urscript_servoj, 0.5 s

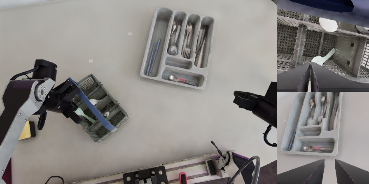R joints -30 50 48 -54 -27 1, 226 -341 218, 64 11 -76, -27 -90 -35, 15. L joints -11 99 76 -67 9 40, 298 201 132, -2 -14 -99, -79 -61 10, 2. Camera 147 -1 762, 26 -5 -96, -19 -98 0
servoj([-0.5301, 0.8768, 0.8349, -0.9374, -0.4656, 0.0123]) # right
rq_move(210) # right
servoj([-0.1851, 1.7231, 1.3231, -1.1748, 0.1611, 0.6941]) # left
rq_move(248) # left

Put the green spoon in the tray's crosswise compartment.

rq_move(207) # right
servoj([-0.1536, 1.7460, 1.4224, -1.2744, 0.1907, 0.7268]) # left
rq_move(255) # left
